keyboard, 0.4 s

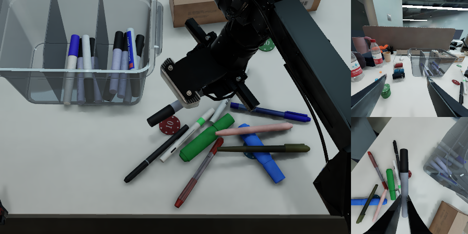R 51 734 410, -37 93 -8, -57 -16 80, 14. L -294 669 256, 3 1 100, 100 0 -3, 88. Camera 847, 1 90 44, 100 -2 0

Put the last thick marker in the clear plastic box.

R> d2 r13 i1 x14
